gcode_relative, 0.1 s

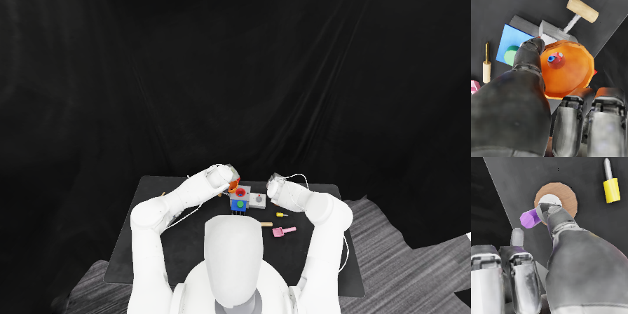R 598 -245 113, 24 -53 -82, -94 -34 -6, 32, tips -35 -73 201, -33 -113 200, -19 -75 100, -1 -79 94, 18 -86 82. L 582 36 181, 13 23 -96, 92 -40 3, 74, tips -53 55 201, -56 143 199, -27 76 99, -7 78 93, 13 87 85. Camera -89 -5 1209, 64 0 -77, 1 -100 0

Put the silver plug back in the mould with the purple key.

T1 G91 G1 X-0.7 Y-0.4 Z-3.8 A0.0 B0.0 C0.0 S34.0
T2 G91 G1 X-10.0 Y21.5 Z-7.8 A-6.8 B2.0 C2.0 S60.5
